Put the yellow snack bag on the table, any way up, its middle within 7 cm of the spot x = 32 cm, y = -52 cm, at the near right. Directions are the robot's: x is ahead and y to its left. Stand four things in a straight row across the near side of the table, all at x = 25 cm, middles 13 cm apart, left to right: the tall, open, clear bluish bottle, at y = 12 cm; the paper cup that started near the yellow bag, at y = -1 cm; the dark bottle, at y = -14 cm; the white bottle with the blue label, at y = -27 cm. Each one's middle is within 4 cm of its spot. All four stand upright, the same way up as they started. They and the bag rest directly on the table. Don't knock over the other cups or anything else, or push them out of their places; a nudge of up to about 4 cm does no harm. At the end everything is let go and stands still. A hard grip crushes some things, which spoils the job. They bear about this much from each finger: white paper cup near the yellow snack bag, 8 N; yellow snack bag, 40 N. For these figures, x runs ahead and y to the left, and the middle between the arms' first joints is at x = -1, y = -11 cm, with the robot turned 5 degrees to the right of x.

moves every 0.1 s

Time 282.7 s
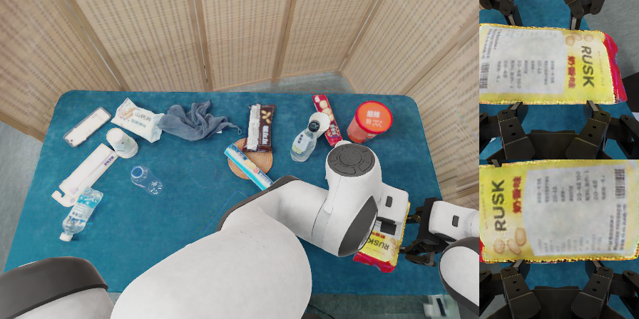C570 R606676263482598508542500591068e587555159 L580673269541589481460499408068e469560224

R521545509499497497500 L539556513
R517544509499497498500 L534555513
R512547508498498498500 L529557512
R509548508498499497500 L526558512
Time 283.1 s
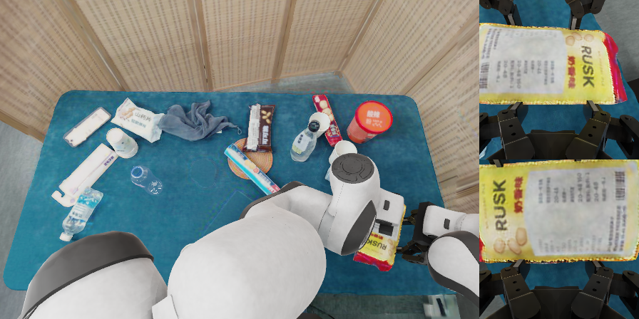C570 R610689263481598508540500592068e590554173 L584685269540589480461497408068e476567229

R507544508499499497500 L523555512501500497500
R506544507499499496500 L522556512502500496500
R505542507500499496500 L522554512502501496500
R504529507 L521542512502501495500
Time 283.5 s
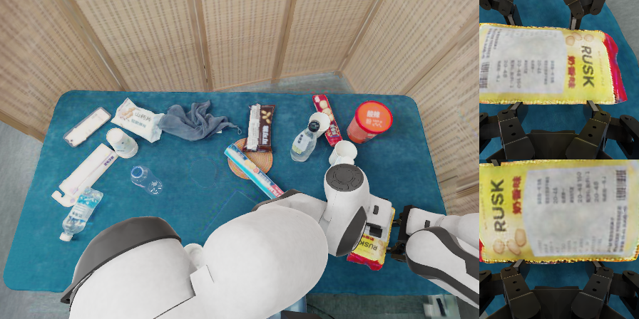C570 R611703263483598505539502592068e594555187 L585699268539590480462497408068e481574234

R503524507 L520537513502501495500
R502520509 L517533515502501495500
R502521511 L516532516502500495500
R502522511503501502500 L514533517502500495500
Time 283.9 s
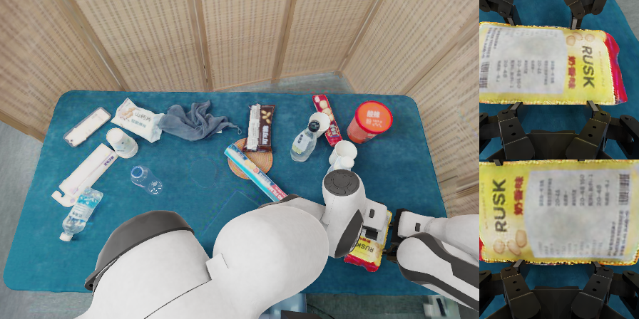C570 R611709261485599504539502592068e598557192 L586706268539590480461497408068e483578236

R505517511503501502500 L511527519502500495500
R508511510503501501500 L508522520502500495500
R512505509503501501500 L505516522502499495500
R515500508503501499500e511506495 L502512523502499495500
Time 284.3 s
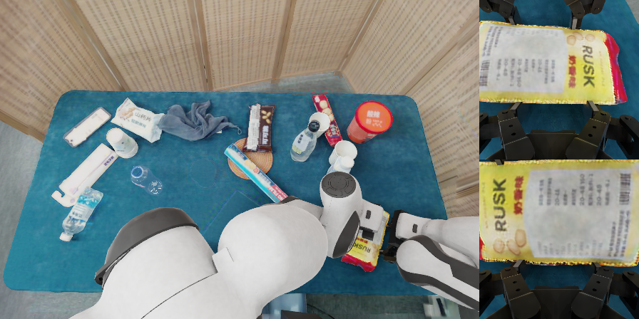C570 R611713262483598504539503592068e602560193 L586709268539590480460497408068e484580237

R518498506503501499500 L500511523502499495500
R519498504 L497511523501499496500
R521496502 L495511523501499496500
R522495502 L492510523501499496500
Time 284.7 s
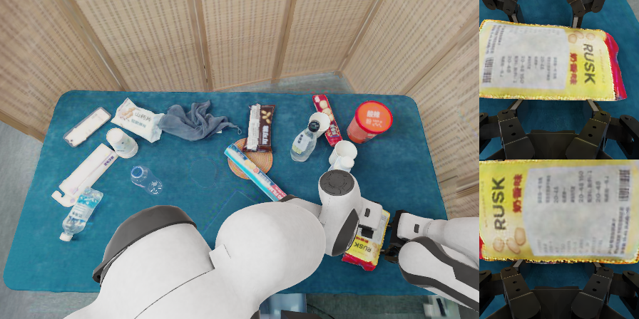C570 R613713262483598505540502592068e604561192 L585708269540589480461497408068e484580238

R521494502 L493510522501499496500
R519495502 L493510520501500497500
R517496502 L494511518502500497500
R516496502 L494511517502500497500
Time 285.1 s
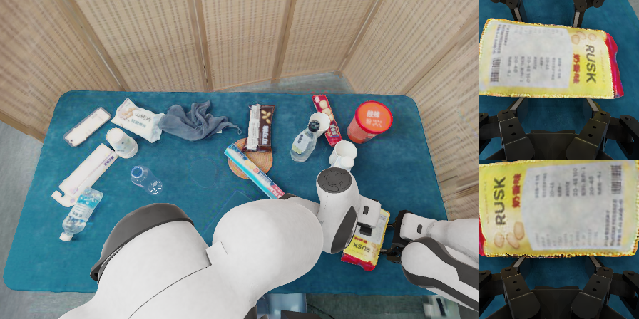C570 R614712262483598506541501591068e604561191 L585708270541589480460498408068e483580239

R515496502 L494511516502500497500
R515496502 L494512517502500497500
R516497501 L494512517502499497500
R516497501 L493512518502499497500
R516497501 L493512518502499497500
R516497501 L493512518502499498500
R516497501 L493512518
R514497500 L493512518
R510498500 L493512518
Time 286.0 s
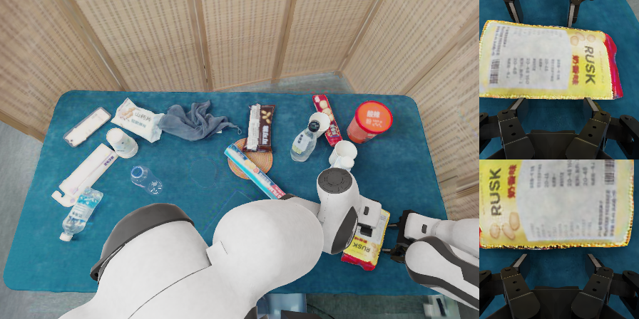C570 R617712262484598507541500591068e604561190 L585708270541589480460498408068e483580239

R504499500 L493512518
L493512516
L495511512
L499509506
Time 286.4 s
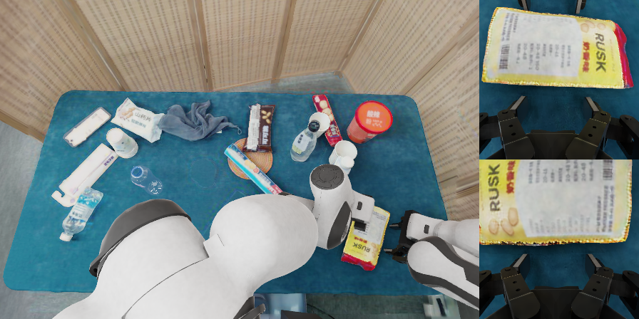C570 R618711262484598507541500591068e604561190 L583710274542589482462499408068e482581240

L502505502
L504503500
L504502500
L504502500
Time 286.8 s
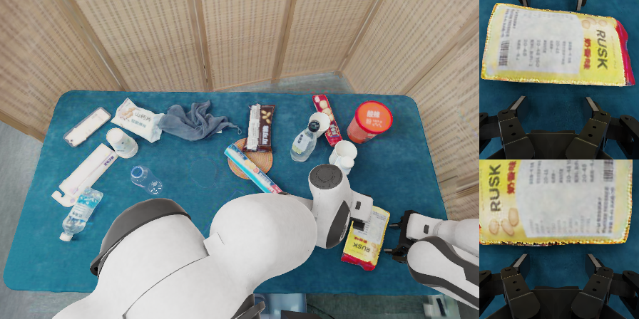C570 R618711262484598507540500592068e604561190 L582710274542589482462499408068e482581241

L504502500
L504502500
L504502500
L504502500
L504502500
